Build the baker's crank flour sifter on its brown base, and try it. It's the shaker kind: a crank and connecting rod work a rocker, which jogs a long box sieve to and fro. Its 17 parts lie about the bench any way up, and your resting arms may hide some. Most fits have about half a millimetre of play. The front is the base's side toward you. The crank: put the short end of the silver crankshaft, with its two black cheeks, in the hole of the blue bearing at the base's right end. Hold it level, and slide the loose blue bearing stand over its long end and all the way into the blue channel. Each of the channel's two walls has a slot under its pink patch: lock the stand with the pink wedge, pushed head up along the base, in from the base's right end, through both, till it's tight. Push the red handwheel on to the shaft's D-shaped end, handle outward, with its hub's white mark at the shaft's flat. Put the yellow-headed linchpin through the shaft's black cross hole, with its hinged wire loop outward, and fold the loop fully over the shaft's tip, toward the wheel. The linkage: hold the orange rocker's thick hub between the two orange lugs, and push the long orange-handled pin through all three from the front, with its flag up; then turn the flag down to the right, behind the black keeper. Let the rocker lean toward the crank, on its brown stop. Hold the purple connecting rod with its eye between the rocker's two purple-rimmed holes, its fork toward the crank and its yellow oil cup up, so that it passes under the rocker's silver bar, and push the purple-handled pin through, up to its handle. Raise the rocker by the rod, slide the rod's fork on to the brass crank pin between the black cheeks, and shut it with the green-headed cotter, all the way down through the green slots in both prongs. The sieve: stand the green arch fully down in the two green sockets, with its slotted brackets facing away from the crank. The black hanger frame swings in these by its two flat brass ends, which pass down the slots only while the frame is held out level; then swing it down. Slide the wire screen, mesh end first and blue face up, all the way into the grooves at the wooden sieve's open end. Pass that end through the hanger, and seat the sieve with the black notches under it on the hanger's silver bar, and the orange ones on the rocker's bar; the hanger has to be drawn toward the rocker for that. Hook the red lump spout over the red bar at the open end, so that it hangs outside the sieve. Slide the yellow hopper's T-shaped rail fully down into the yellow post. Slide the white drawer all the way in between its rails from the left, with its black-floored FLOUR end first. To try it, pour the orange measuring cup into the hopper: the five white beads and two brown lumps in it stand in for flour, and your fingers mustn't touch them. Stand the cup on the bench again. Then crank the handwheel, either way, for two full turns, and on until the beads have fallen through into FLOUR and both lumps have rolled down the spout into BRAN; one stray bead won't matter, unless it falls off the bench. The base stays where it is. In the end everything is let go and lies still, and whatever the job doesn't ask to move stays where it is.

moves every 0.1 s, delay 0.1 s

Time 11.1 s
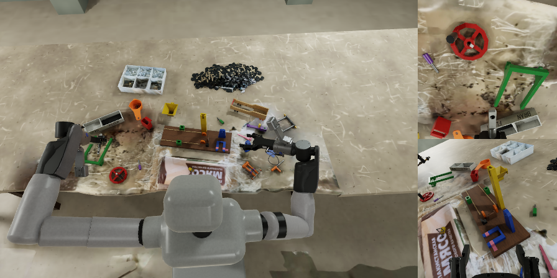C561 R537749384415541534548532582071e597764295 L372742378498592540400501493032e374681274

R480530477476490501500e522477503 L468491466506485492490
R486536479477493499500 L469495464507484490490
R489526485484496501500 L476507461507482487490e517490454
R494517491490498501500 L483516460506480484490e519491457
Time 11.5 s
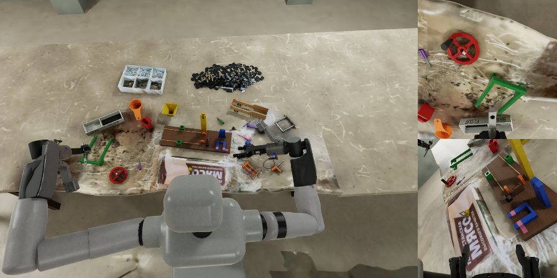C561 R529761375412546508537558573071e603758297 L360740364500588548405515473032e377682257

R498509496495500500500 L505531467503482481490
R500505499 L526540478503484477490
R501502499e509489498 L546540493502490478490
Re511486498 L555534504501495481490
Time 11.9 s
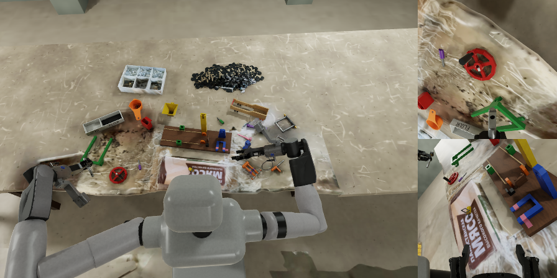C561 R528764374411546505536563569071e605756296 L365752354512582555422543453032e382682245

R502503499 L562527511500500484490e490515506
R501502500 L564523514499502486490e487518511
L567513519500504487490
Re509486499 L567510518499505488490
